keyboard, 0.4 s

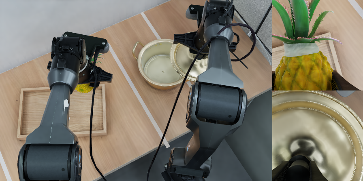R 182 842 502, 0 99 13, 99 2 -15, 22. L -141 837 414, 0 99 17, 98 3 -20, 54. Camera 979, 0 91 42, 100 0 0

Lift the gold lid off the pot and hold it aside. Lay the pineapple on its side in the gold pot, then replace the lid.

R> d25 f1 s6 e5 x22 L> d41 f1 w24 i1 e3 x24
